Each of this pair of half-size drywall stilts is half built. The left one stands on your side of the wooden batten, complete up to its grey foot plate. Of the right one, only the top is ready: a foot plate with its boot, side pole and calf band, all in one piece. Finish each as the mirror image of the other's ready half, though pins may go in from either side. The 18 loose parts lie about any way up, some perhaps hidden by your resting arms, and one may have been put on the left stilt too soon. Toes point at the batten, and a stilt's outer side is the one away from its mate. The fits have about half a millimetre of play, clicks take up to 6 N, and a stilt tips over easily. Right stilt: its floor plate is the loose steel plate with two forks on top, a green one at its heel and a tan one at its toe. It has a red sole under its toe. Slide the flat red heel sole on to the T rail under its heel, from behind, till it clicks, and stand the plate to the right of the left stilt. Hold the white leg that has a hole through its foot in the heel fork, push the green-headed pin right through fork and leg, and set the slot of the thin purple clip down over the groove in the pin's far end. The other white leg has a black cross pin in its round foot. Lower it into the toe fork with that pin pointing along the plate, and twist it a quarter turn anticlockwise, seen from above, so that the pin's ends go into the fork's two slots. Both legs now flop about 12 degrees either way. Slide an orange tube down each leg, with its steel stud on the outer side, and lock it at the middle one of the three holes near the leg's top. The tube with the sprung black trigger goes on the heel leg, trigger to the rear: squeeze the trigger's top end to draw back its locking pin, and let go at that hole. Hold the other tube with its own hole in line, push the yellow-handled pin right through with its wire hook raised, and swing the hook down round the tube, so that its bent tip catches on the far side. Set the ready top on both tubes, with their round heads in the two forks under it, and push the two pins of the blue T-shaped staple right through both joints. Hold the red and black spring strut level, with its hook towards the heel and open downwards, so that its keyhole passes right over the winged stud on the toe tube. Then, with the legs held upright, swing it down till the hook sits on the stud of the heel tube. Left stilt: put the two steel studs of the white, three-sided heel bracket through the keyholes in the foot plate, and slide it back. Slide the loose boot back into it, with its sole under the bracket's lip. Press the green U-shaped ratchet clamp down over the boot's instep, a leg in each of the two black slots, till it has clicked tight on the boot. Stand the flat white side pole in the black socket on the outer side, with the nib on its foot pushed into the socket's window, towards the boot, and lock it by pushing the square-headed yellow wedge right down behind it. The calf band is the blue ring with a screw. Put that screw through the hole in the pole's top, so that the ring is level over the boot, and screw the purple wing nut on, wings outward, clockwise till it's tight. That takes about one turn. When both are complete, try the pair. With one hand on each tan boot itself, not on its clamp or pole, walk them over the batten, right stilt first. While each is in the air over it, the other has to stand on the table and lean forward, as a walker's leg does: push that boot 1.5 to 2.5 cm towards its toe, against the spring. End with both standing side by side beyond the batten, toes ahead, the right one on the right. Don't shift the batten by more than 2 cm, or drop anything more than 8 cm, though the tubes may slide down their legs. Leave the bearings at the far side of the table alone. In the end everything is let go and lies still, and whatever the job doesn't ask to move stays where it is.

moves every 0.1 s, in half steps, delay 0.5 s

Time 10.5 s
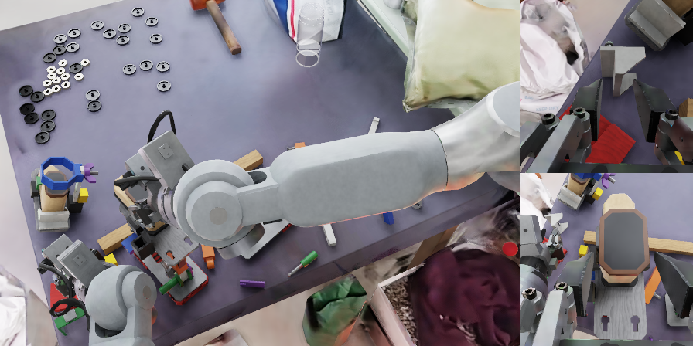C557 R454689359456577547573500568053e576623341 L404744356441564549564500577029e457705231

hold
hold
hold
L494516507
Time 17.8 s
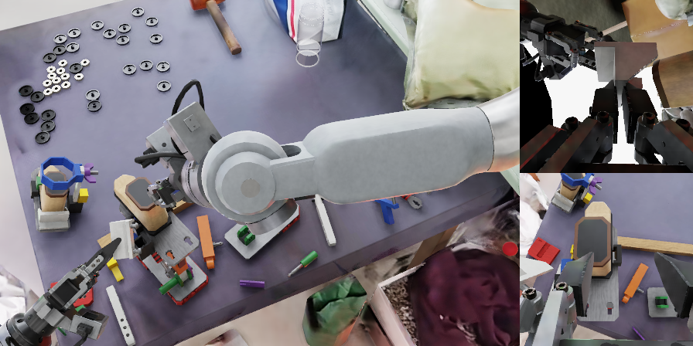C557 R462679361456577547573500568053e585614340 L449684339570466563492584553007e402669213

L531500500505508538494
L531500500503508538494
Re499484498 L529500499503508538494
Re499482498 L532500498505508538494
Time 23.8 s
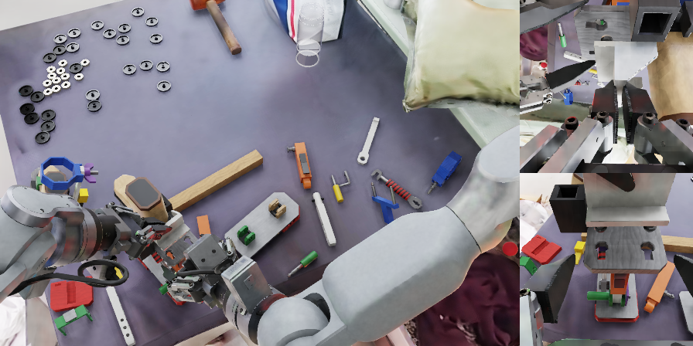C557 R465711347440550563572500569082e585639338 L464699351546576545430500572007e394615239

R502502500500500500487
hold
hold
hold
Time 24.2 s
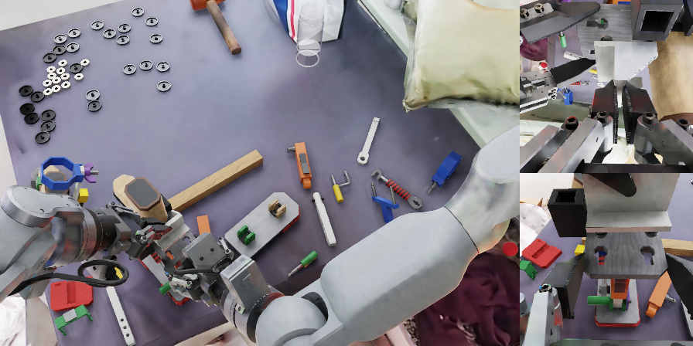C557 R464711348440548563572500569066e584639338 L464699351546576545430500572007e394615239

hold
L502506499500502502494
L503512497
L503514495
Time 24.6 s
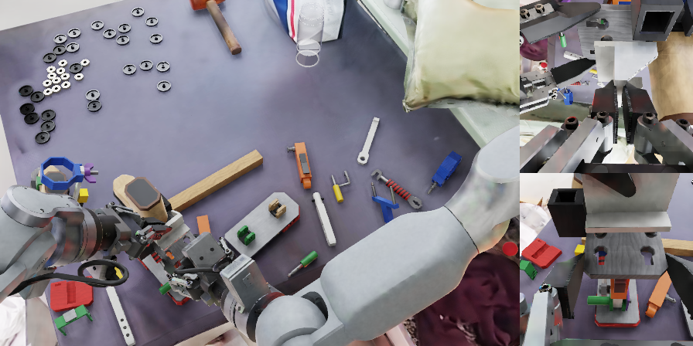C557 R464711348440548563572500569066e584639338 L464699351546576545430500572007e394615239

L503516495
L503512495e503488505
L501506496e503486505
hold
hold
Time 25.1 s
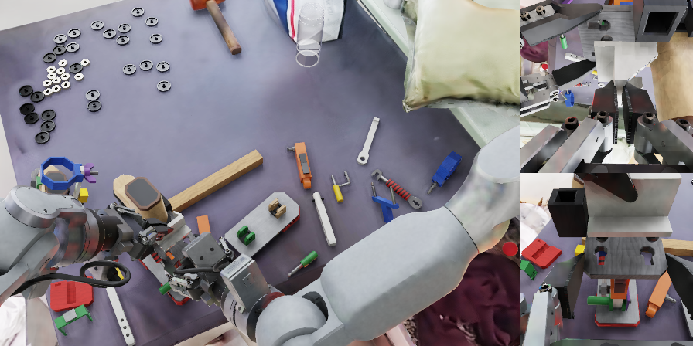C557 R464711348440548563572500569066e584639338 L464700351546577545431499572007e394615239

hold
L500506498
L500510500
L500514500
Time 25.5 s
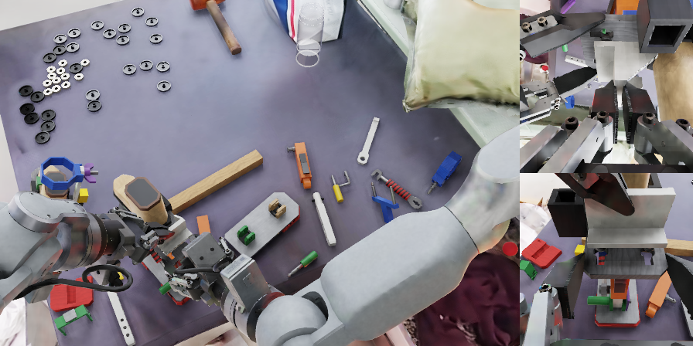C557 R464711348440548563572500569066e584639338 L465702350546577545431499572007e395614240

L500516500
L498516500
L500500500
hold
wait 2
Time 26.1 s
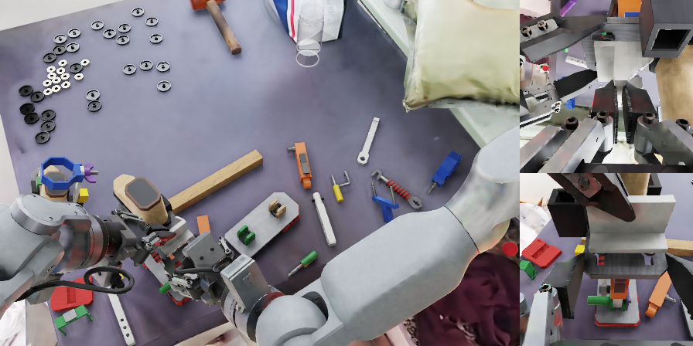C557 R464711348440548563572500569066e584639338 L465703350546577545431499572007e395614240

L500504500
L500508500
L500512500
L500514500
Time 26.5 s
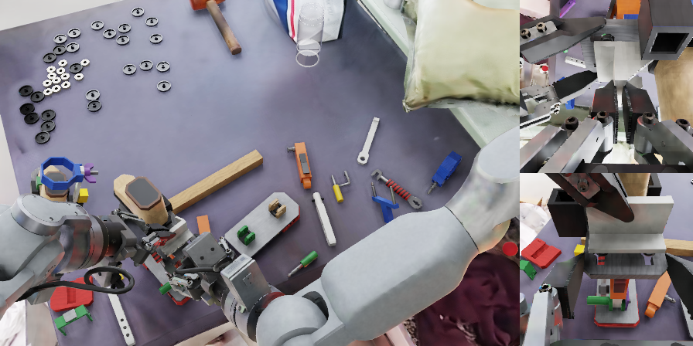C557 R464711348440548563572500569066e585639338 L465703350546577545431499572007e395615240

L500500500
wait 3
L498492500
L499482498
L498484500
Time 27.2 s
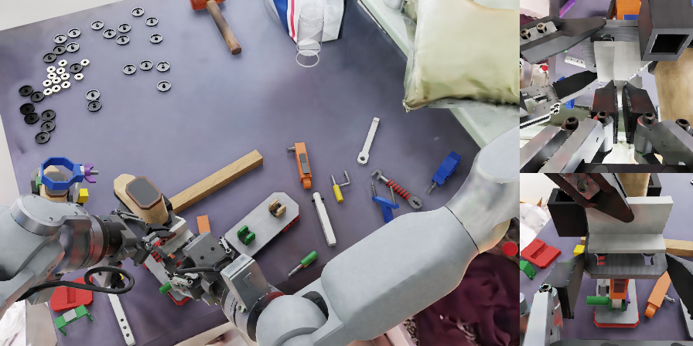C557 R464711348440548563573500569066e585639338 L465703350546577545431499572007e395615240

L498492500
hold
hold
L498502500
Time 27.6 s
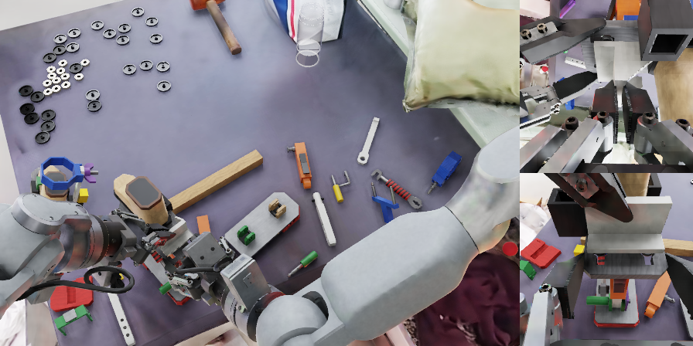C557 R464711348440548563573500569066e585639338 L465702350546577544431499572007e395614240

L500506502
L500504502
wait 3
L500506502
L500512502
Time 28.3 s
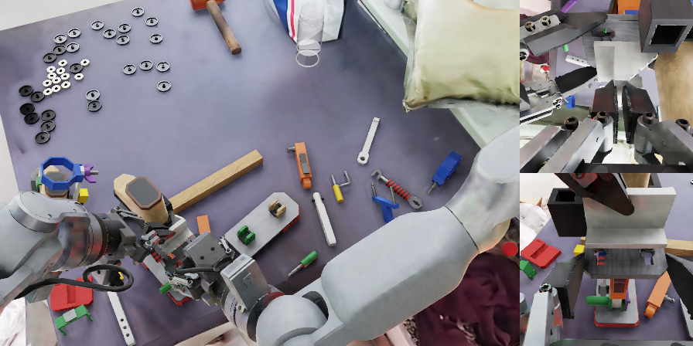C557 R464711348440548563572500569066e585639338 L465701350546577544431499572007e395614240

L500514500
L498514500
L498514500
L500500500
hold
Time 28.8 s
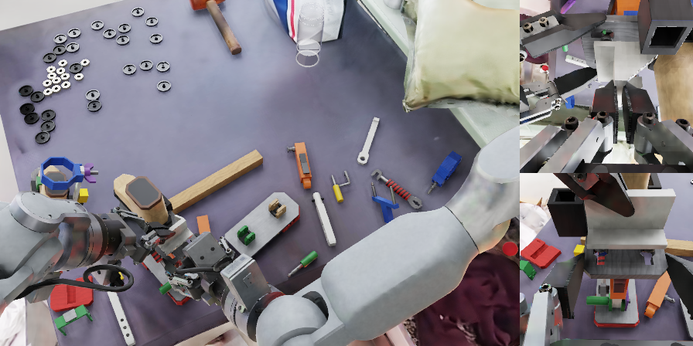C557 R464711348440548563572500569066e585639338 L465702350546577545431499572007e395614240

hold
hold
L500504498
L500506498
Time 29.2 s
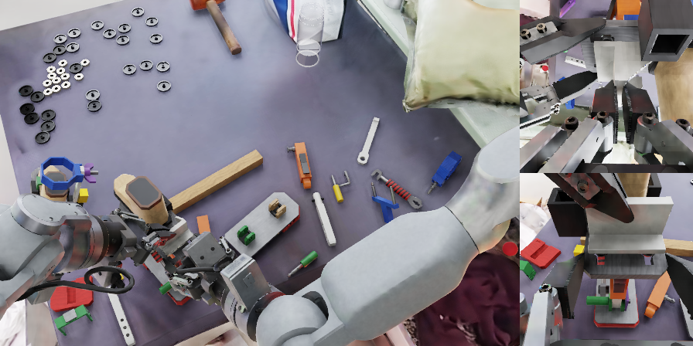C557 R464711348440548563573500569066e585639338 L465703350546577545431499572007e395615240

L500510498
L500512498
L500512498
L500510500
L498512500
L498512500e502492507
L499512498e503492505
L500500500500500500494
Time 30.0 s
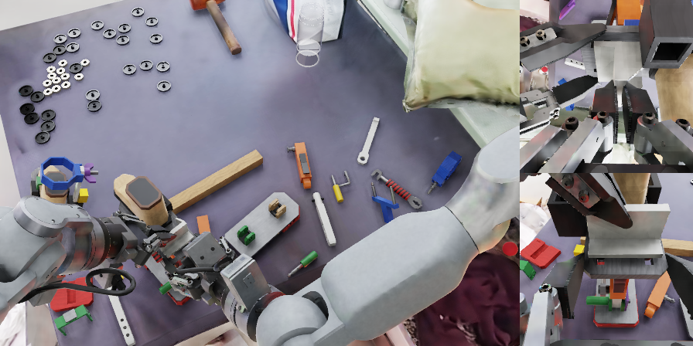C557 R464711348440548563573500569066e585639338 L465704350546577545431499572007e395615241

hold
hold
hold
L503502497
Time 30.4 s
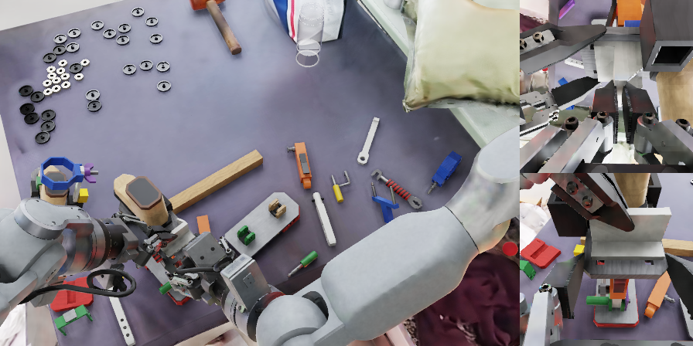C557 R464711348440548563572500569066e585639338 L465705351546576545431499572007e395615241

L506502491
L509502490
L512502486
L514504485
L517504482
L519504480
L522504479
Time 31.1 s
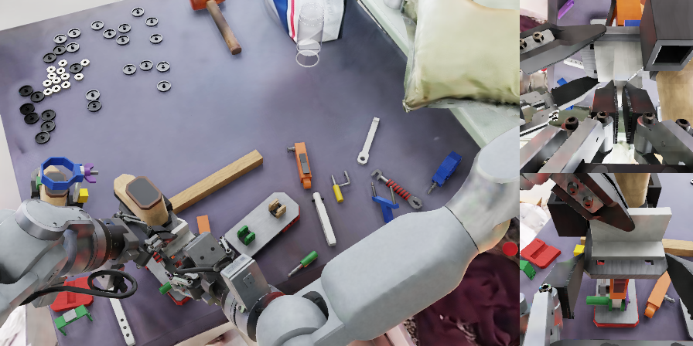C557 R464711348440548563572500569066e585639338 L465705350546576546431498572007e395614241

L524504477
L526504478e501490502
L523504483e503490505
L518504486
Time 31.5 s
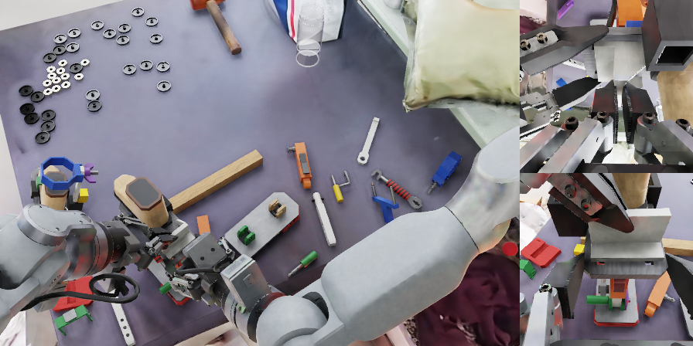C557 R464711348440549563572500569066e585639338 L466705350545576547430497571007e395614240

L518504486
L518504486
L518504486
L518504486
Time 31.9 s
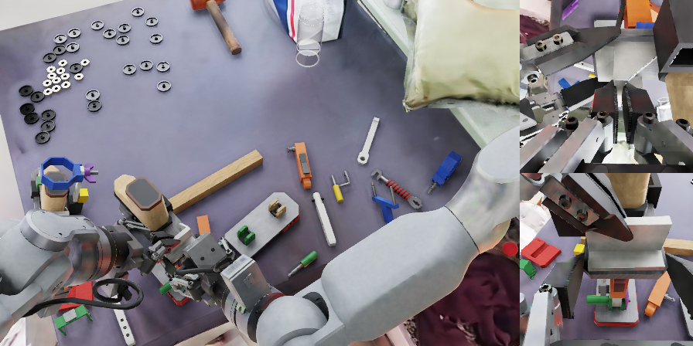C557 R464711348440549563572500569066e585639338 L467705348545576547430498571007e395614239

L518504486
L518504488
L508504494498502500494
L500502500500500500494
L500502498500500500514
L502502499500500500510
L502502499498500500508
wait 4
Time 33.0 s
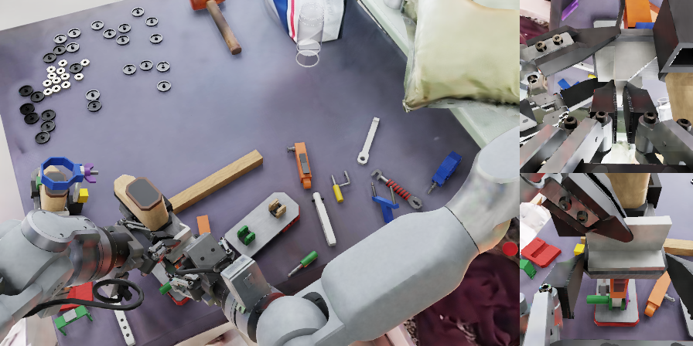C557 R464711348440549563572500569066e585639338 L467705348544576547430497571012e395613240

L487478486
L474456473
L457438473498490500540
L454436476494480500540
L451430481492470500531
L451428483490466499512e499452454
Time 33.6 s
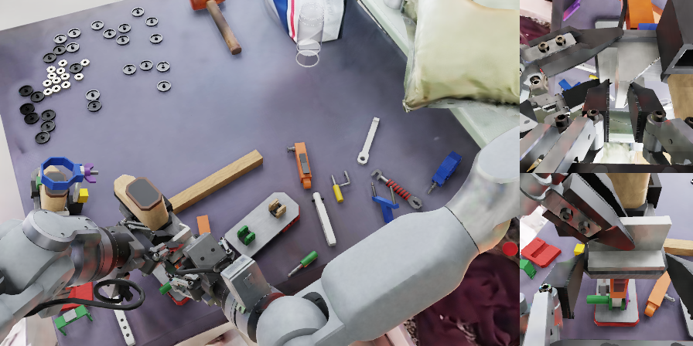C557 R464711348440549563572500569066e585639338 L467705347545577546430498571016e395612239

L460442488488468499500e507448473
L467454494487468501500
L477470500487466503500
L488476507489466501500
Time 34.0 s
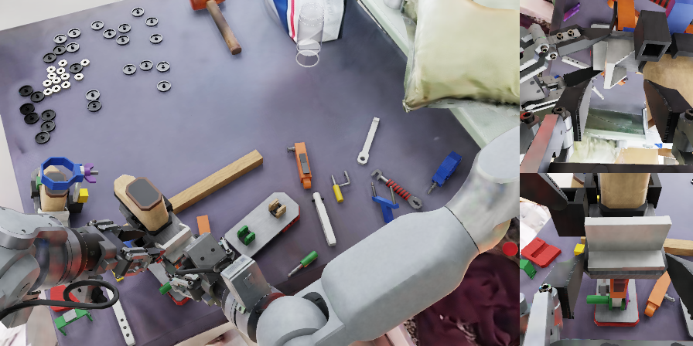C557 R464711348440549563572500569066e585639338 L458694342539579548422501563051e392607229

L499484512489468501500e527440532
L499492512487468501500e535428540
L500496516487466503500
L497498520487464503500
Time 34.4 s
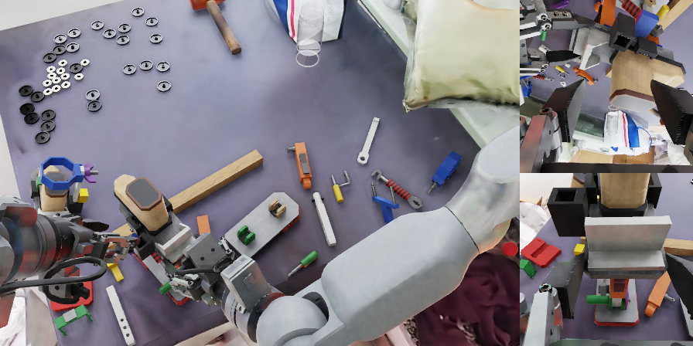C557 R464711348440549563572500569066e585639338 L449683340527583548409507540058e393599224

L505502522487466501500
L504504526489466501500e554446557
L504506526489466503500e559450558
L503504528489466503500
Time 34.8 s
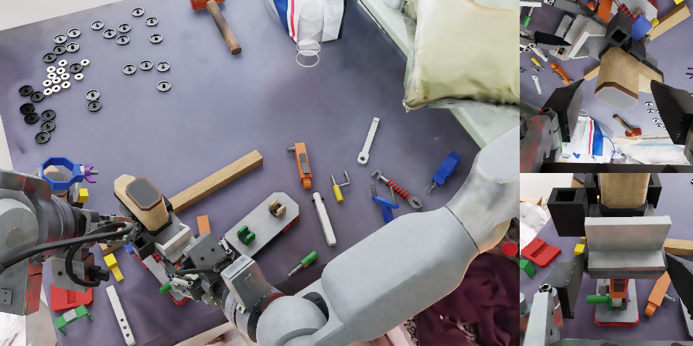C557 R464711348440549563572500569066e585639338 L449681342516588545402510515058e398589231

L505506528487464501500
L505506528487464501500
L507506529489464501500
L505508528489464501500
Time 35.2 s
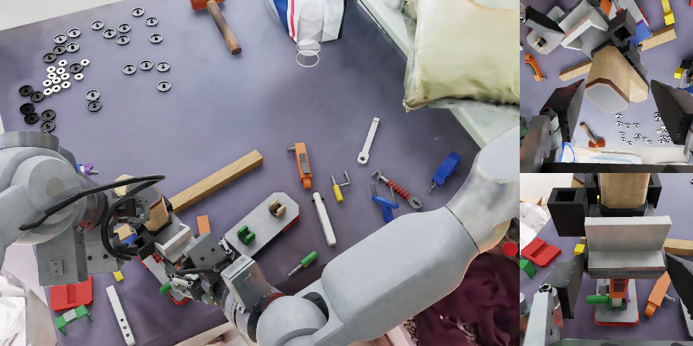C557 R464711348440549563572500569066e585639338 L451682346505592539401511489058e408580242

L501504519493480502500
L500502516494482500500e508522527
L502504515492476500500e507530531
L512506519494478500500
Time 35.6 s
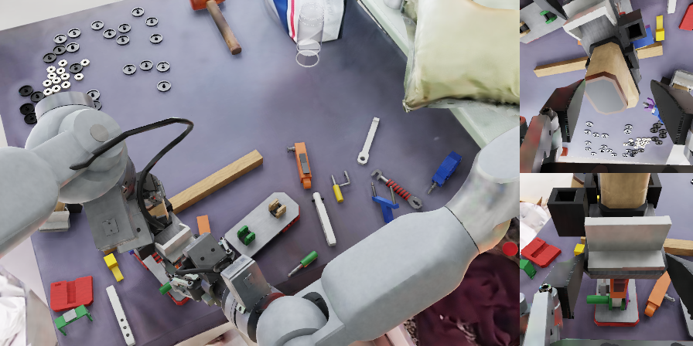C557 R464711348440549563572500569066e585639338 L454683351496595530408508463058e418576254

L505502514498488500500
L501500511498488500500
L501502511494484500500e503528521
L507504514494482500500e505534528
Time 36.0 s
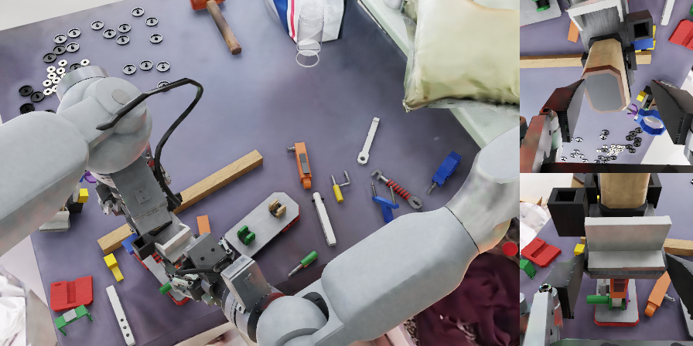C557 R464711348440549563572500569066e585639338 L455685354491597522416504446058e424577261

L509506515494482499500
L504502509496490499500
L500498506
L496498501
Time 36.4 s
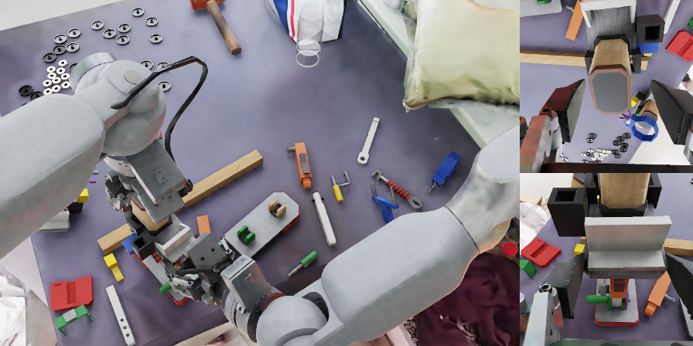C557 R464711348440549563572500569066e585639338 L456685356489598517422502437058e426580266

hold
hold
L496516501
L493530502
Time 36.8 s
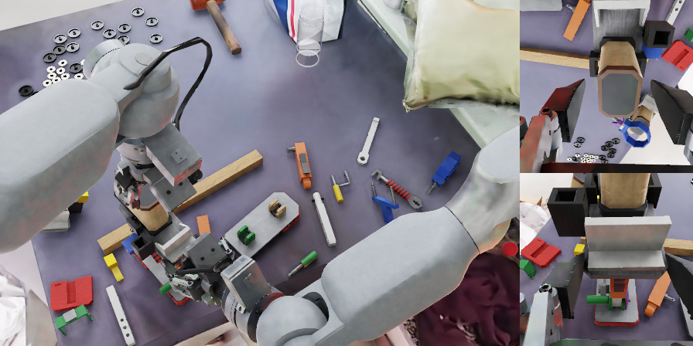C557 R464711348440549563572500569066e585639338 L457686358488598513428500431058e428585271

L494526500
L494520500e487526503
L495520503e484528504
L496524501
L498514501
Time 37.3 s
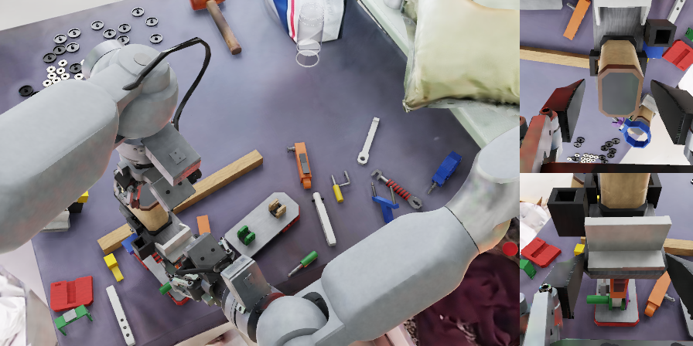C557 R464711348440549563572500569066e585639338 L457688358488598513428500431058e428586271

L497510503
L497512503
L495516503e489524503
L495516503e489526503
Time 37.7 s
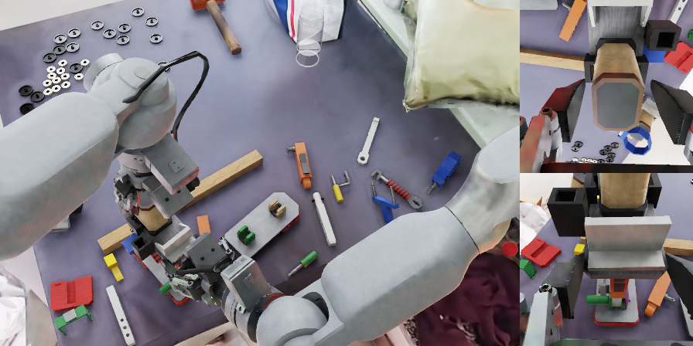C557 R464711348440549563572500569066e585639338 L456693358488598512428500431058e426590272

L498512500
L498504501500500500470
L500500502502500500470
L500500502502500500479
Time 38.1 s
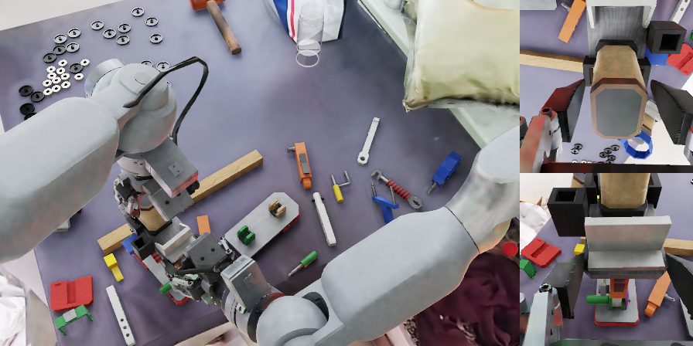C557 R464711348440549563572500569066e585639338 L456695359488598513428500431058e426592272

L500500500500500500488
L498500500500500500488
L500500500500500500488
hold
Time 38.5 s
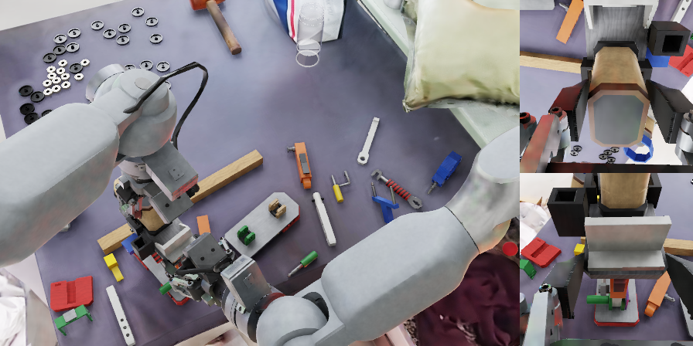C557 R464711348440549563572500569066e585639338 L455697359488598513428500431046e424594273

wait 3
L503500495
L506500491
L509500490
L511500488
L512500486
L509502488
L509502490e492510498
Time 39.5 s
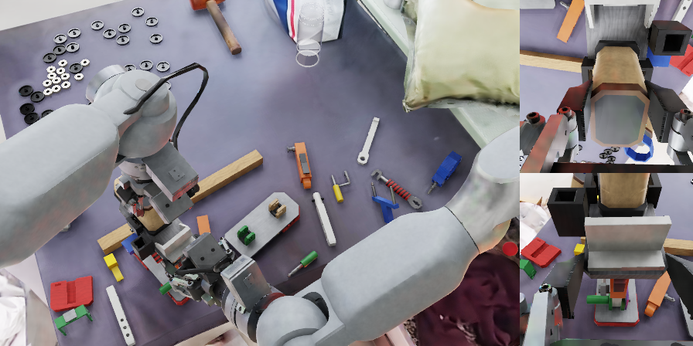C557 R464711348440549563572500569066e585639338 L456697359488598513428500431042e424594273

L511502488e490510498
L511502488
L509500488
L509500488
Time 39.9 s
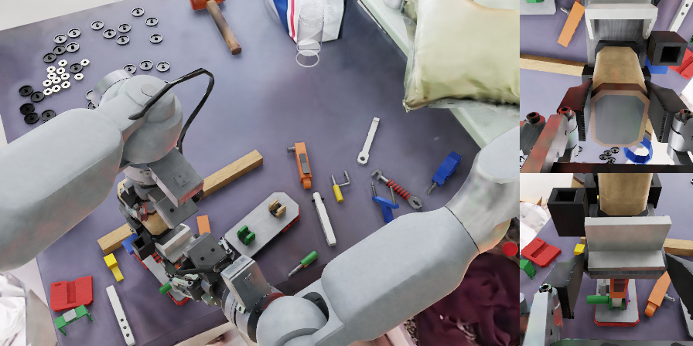C557 R464711348440549563572500569066e585639338 L457697357488598513428500431042e424594272

L509502488
L509502488
L512502486
L509502488
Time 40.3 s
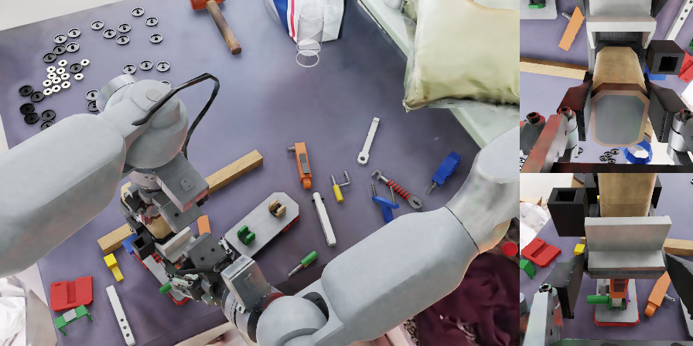C557 R464711348440549563572500569066e585639338 L459697355488598513428500431042e423595272

L512502486
L512502486
L511502488
L506502491
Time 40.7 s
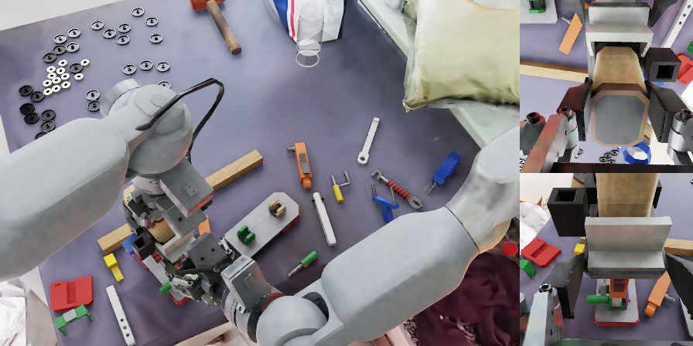C557 R464711348440549563572500569066e585639338 L461697354488598513428500431042e423594271

L506502491
L506502493
L506504493
L506504493
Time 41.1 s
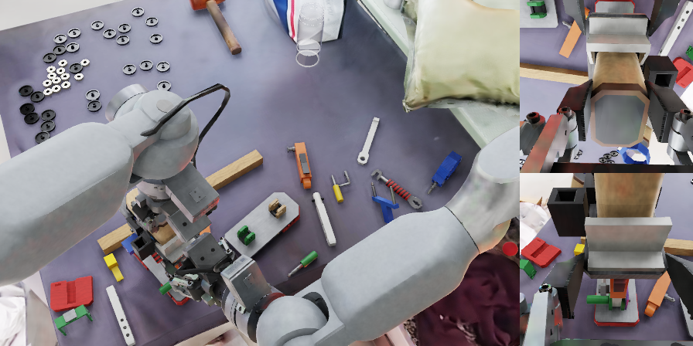C557 R464711348440549563572500569066e585639338 L462697352487598513428500430042e422594271

L506502493
L506502493
L506504493
L506504493
L506502493
L506502493
L506504493
L506504493
L506502493
L506502493
L506504493
L506504493
L506502493
L506502493
L506504493
L506504493
L506502493
L506502493
L506504493
L506504493
L503502497
L498500500500500500490
L500500500500500500514
L500500498500500500512
L500500498500500500509
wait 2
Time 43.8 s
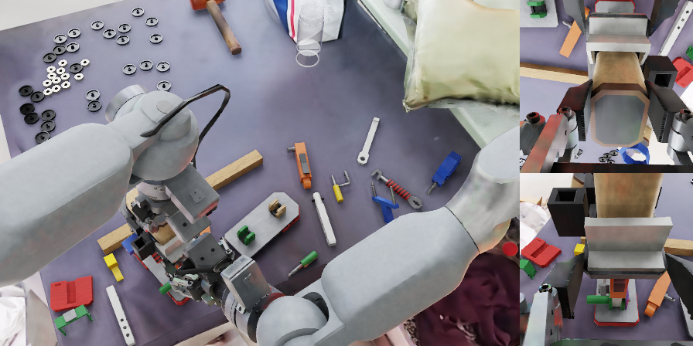C557 R464711348440549563572500569066e585639338 L462697352487598514428500430042e422594271

hold
hold
L503474497
L506446493
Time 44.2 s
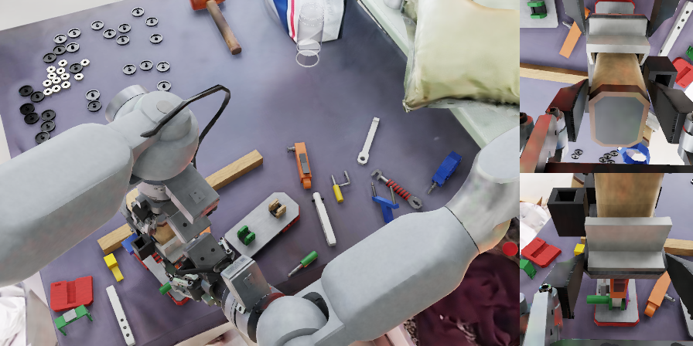C557 R464711348440549563572500569066e585639338 L462697352487598514428500430052e422593271

R500500500 L506430483502500500525
L505432470500502500525
R500500500500500500514 L502446451500502500518
R500500500500500500510 L498456442500504500505
R500498502500500500508 L498466435
R503484497 L485488438500506500500e480466449
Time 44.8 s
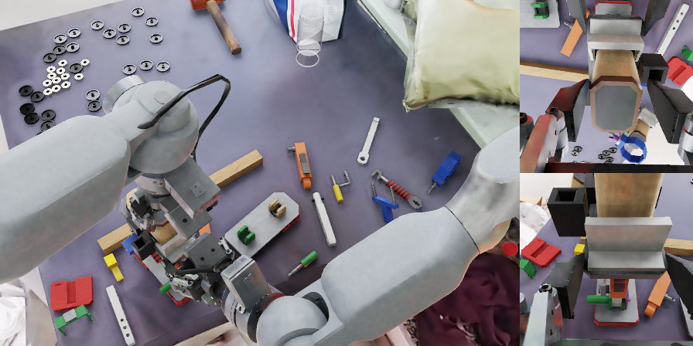C557 R464711348440549563572500569066e585639338 L463690350487598513429500430056e422590268

R511478488 L470510439500508500500e474474446
R514474487 L463520443500506502500
R514474487 L463534458500506502500
R511474488 L460546469500508502500
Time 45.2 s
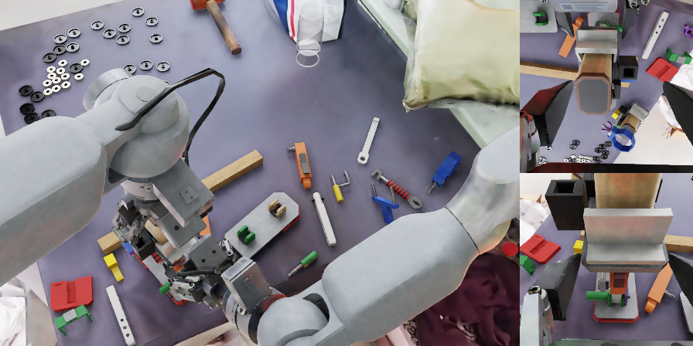C557 R465712347440550563572500569075e585639338 L462680341488598513428500431077e418584260

R512474486 L458556471498506500500
R506480493 L460556471498506500500
R500486502 L457556475498506500500
R498488508 L459556475498506500500
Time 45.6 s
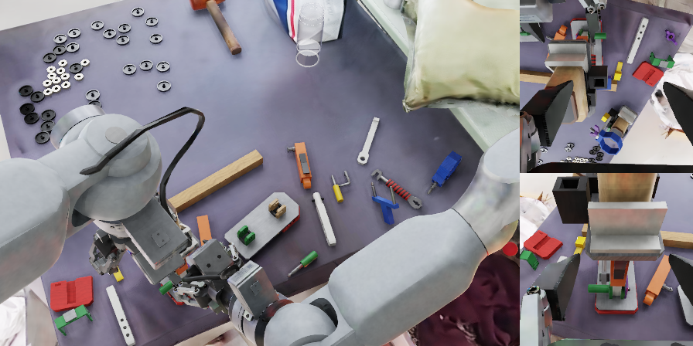C557 R468711344440550563572500569075e586638338 L456681330488598515425501433077e412581250

R498488508 L457556475498506500500
R496488507 L459556475498506500500
R496490507 L457556475498506500500
R496490507 L459556475
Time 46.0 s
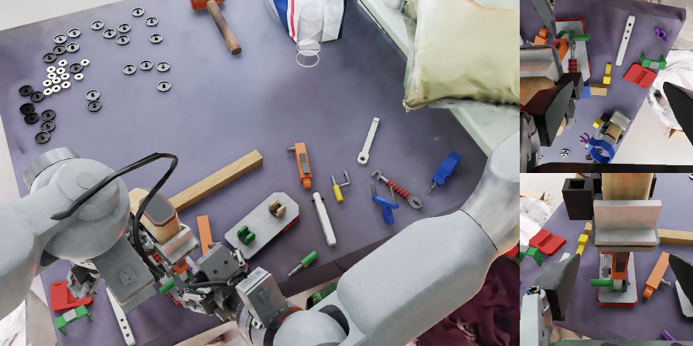C557 R470708341440550562572500569075e588638338 L447691325488598515423501437077e406585245

R496488507 L458556477498504500500
R496488507 L458556477498506500500
R496488507e505506497 L456558487498506500500e480542482
R496490507e505506497 L454560494e482544489
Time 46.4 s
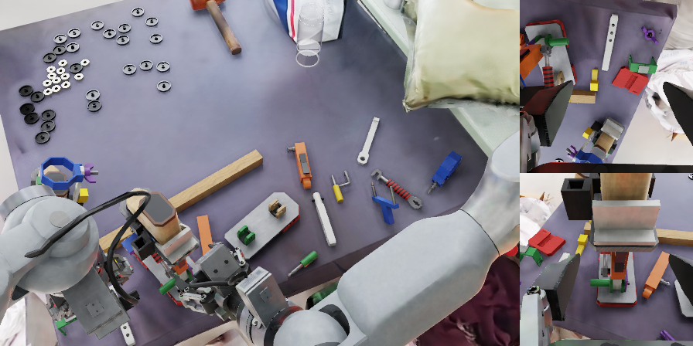C557 R470708341440550562572500569075e588638338 L438702321489598516420501440077e401591240

R496490507 L456560501500504500500
R496488507 L457556514
R496488507 L459556523
R496488507 L462552529500502502500
